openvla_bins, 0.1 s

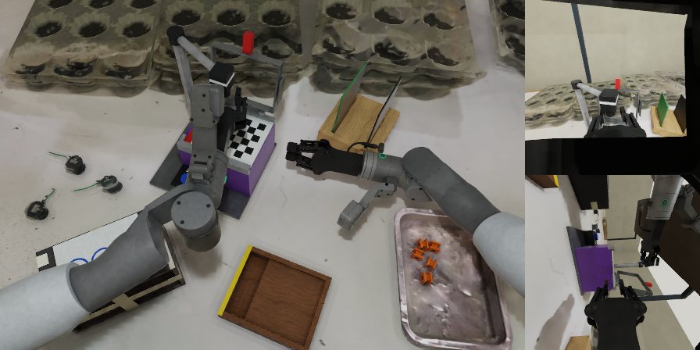R 59 -46 770, -97 -21 12, 0 -51 -86, 25. L -65 -144 680, 12 -83 54, 99 10 -6, 37. Camera 752, 0 -51 -86

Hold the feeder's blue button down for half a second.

128 128 128 128 128 128 91 119 141 124 120 126 134 148
